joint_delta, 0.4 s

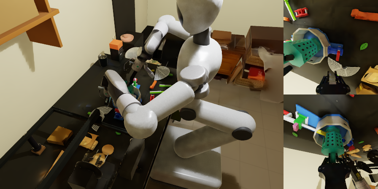R joints 89 31 -100 -110 -48 -29 58, 420 10 161, 43 26 -86, -52 85 0, 22. L joints -74 48 85 -92 35 -32 -55, 490 163 119, 28 -24 -93, -9 96 -27, 22. Camera 44 879 976, 21 -69 -69, -96 -29 0

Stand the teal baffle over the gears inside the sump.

R482496487510473510487478 L500500500500500500500501
